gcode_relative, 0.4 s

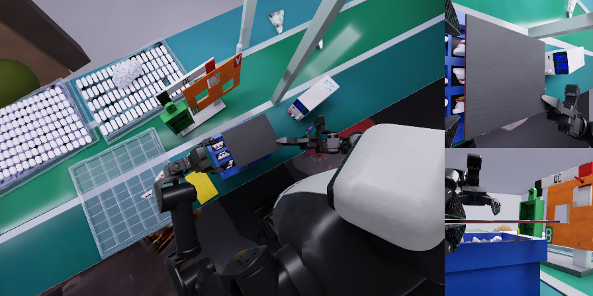R 248 -118 146, 57 82 0, 0 0 -100, 4. L 332 110 166, -10 -84 -53, -99 12 -1, 92. Camera 227 192 927, 16 -10 -98, -53 -85 0

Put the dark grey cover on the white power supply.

T1 G91 G1 X-0.9 Y-6.4 Z2.8 A0.0 B0.0 C0.0 S0.0
T2 G91 G1 X-0.1 Y-0.1 Z0.0 A-0.1 B0.0 C0.0 S92.4
